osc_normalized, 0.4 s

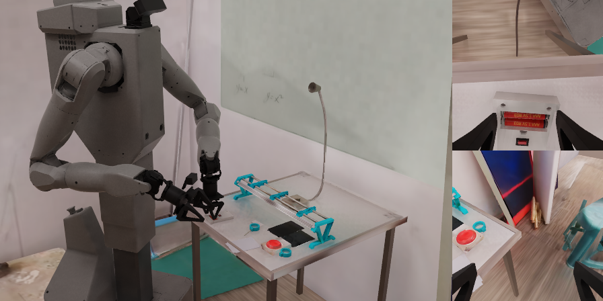R 446 -252 200, 93 0 -37, 0 -100 -1, 89. L 342 51 30, 0 0 -100, -77 63 0, 55. Camera 994 -1602 950, -31 89 -34, 94 33 0

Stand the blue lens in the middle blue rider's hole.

[0.000, 0.000, 0.000, 0.000, 0.000, 0.000, -0.98, 0.320, -0.034, 0.222, -0.183, 0.134, 0.039, -0.22]
